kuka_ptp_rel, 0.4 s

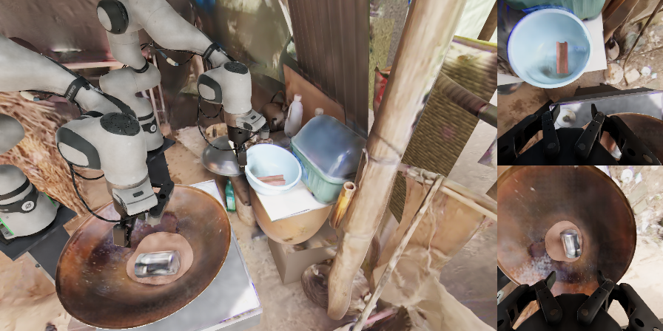R joints 12 8 -2 -122 -3 119 -13, 505 -219 312, -17 -8 -98, 39 -92 1, 89. L joints -23 17 14 -111 -4 128 -47, 604 187 310, 1 2 -100, 63 -77 0, 72. Camera 993 -462 907, -37 68 -63, 88 48 0

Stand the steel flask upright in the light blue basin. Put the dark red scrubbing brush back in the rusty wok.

R: PTP_REL {A1 2.24, A2 7.69, A3 1.75, A4 5.08, A5 -0.87, A6 -0.54, A7 0.13}
L: PTP_REL {A1 1.92, A2 -0.24, A3 2.26, A4 -1.32, A5 3.45, A6 4.25, A7 1.88}
L: GRIP(70.9)
